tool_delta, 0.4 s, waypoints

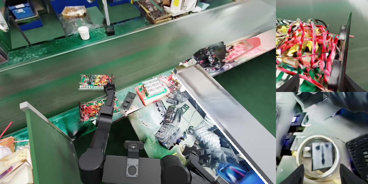R 418 1137 255, 28 81 51, 87 1 -49, 47. L -252 1158 857, -25 45 86, 96 1 28, 56. Camera 1227, 2 83 56, 100 -3 0

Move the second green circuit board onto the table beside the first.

R500500500500500500501 L496516500498498500499
